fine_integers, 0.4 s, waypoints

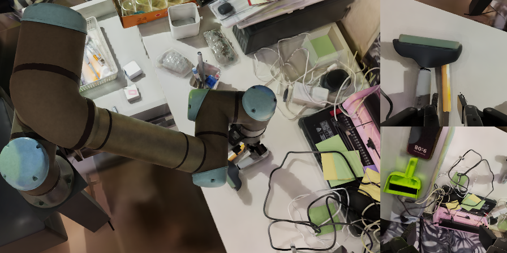R 378 -368 433, 47 1 -88, 0 100 1, 88. L 479 22 64, -2 0 -100, 3 100 0, 30. Camera 115 -175 1371, 21 24 -95, 76 -65 0
37828,-36803,43304,39,26505,195,8758,47932,2205,6354,-508,-31215,-57,2992

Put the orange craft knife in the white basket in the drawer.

37828,-36804,43305,39,26505,195,8760,47778,2216,1438,-353,-31130,-56,2933
